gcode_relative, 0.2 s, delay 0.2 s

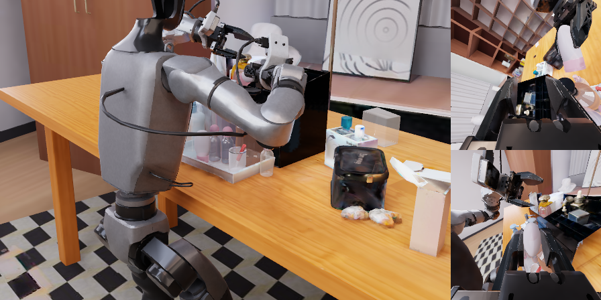R 244 -43 265, 26 96 -8, 93 -28 -26, 26. L 287 33 307, 49 -85 -21, -61 -15 -78, 45. Camera -593 -972 530, 59 73 -35, 78 -63 1

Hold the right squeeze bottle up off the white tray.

T1 G91 G1 X8.4 Y-0.9 Z4.4 A3.5 B0.6 C-2.0 S12.5
T2 G91 G1 X-0.4 Y-1.1 Z-0.6 A1.1 B-1.7 C-0.1 S43.8
